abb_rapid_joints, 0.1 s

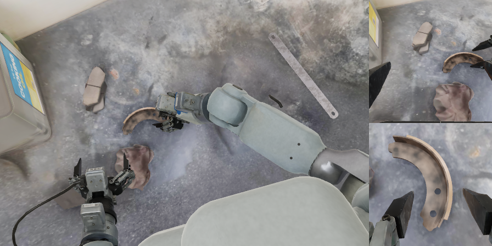R joints -53 75 -14 71 -8 -23 -30, 390 60 28, 25 55 -79, 91 -41 1, 61. L joints 116 -73 -29 -122 -12 14 -2, 289 209 223, 79 -13 -60, -15 -99 2, 101. Camera 102 62 1456, 17 -5 -98, -27 -96 0
T_ROB_R: MoveAbsJ [-53.3,75.2,-14.3,70.6,-7.8,-23.3,-30.0], vmax, fine, tool0;
T_ROB_R: g_MoveTo 60.7;
T_ROB_L: MoveAbsJ [115.9,-73.0,-29.0,-122.1,-11.8,13.6,-1.8], vmax, fine, tool0;
T_ROB_L: g_MoveTo 101.4;

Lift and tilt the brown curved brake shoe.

T_ROB_R: MoveAbsJ [-52.2,75.8,-15.7,68.5,-6.4,-22.7,-28.5], vmax, fine, tool0;
T_ROB_R: g_MoveTo 60.3;
